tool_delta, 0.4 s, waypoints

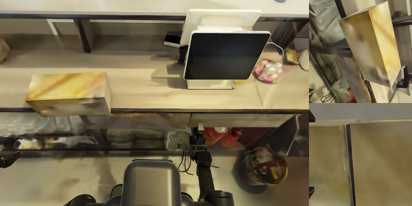R 299 1138 535, -1 -40 92, 1 -92 -40, 95. L -535 767 255, 40 59 70, 88 -2 -48, 105. Camera 958, 2 86 51, 100 -2 0

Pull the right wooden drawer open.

R500520484500500500499
